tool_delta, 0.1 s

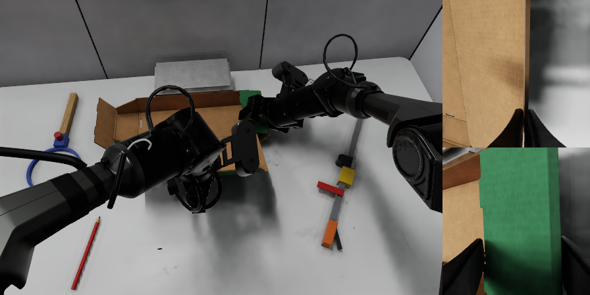R 72 630 486, -60 73 33, 78 62 6, 55. L -41 544 300, -3 94 33, 9 33 -94, 2. Camera 677, 0 84 55, 100 0 0

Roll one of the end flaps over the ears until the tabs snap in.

R511491498495504498499 L500500500500500500498
